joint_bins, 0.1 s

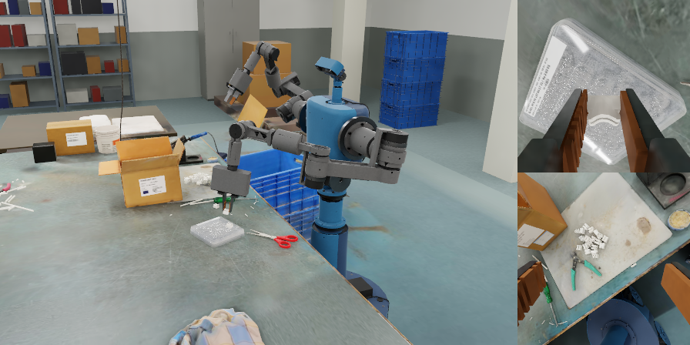R joints 63 7 -114 -73 -114 -103, 299 -497 348, 55 1 -83, -55 -74 -38, 68. L joints -8 105 -34 -89 90 77, 498 121 82, 15 1 -99, -80 59 -11, 18. Camera 942 1678 811, -32 -88 -34, -94 34 0

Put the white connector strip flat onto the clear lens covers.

128 128 128 128 128 128 255 129 129 127 136 130 129 0
